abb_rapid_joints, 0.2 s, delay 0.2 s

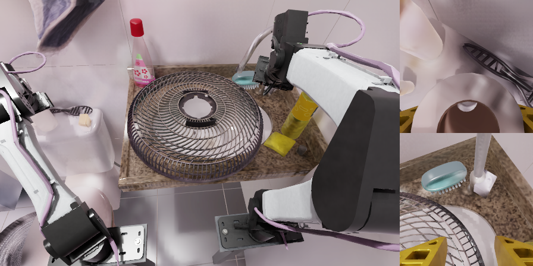R joints -9 76 56 -25 11 11, 364 -279 178, 66 -30 -69, -41 -91 0, 40. L joints 33 150 110 -16 0 0, 508 523 -64, 46 31 -83, 55 -83 0, 62. Camera -87 0 553, 58 -11 -81, -11 -99 6
T_ROB_R: MoveAbsJ [-9.2,75.6,55.7,-24.6,10.7,10.6], vmax, fine, tool0;
T_ROB_R: g_MoveTo 40.2;
T_ROB_L: MoveAbsJ [33.3,150.4,110.2,-16.1,-0.2,-0.1], vmax, fine, tool0;
T_ROB_L: g_MoveTo 62.2;

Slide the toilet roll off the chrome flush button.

T_ROB_R: MoveAbsJ [-11.0,81.6,48.5,-8.6,11.6,10.0], vmax, fine, tool0;
T_ROB_R: g_MoveTo 39.9;
T_ROB_L: MoveAbsJ [30.3,141.3,97.9,-12.8,-0.1,-0.2], vmax, fine, tool0;
T_ROB_L: g_MoveTo 56.8;
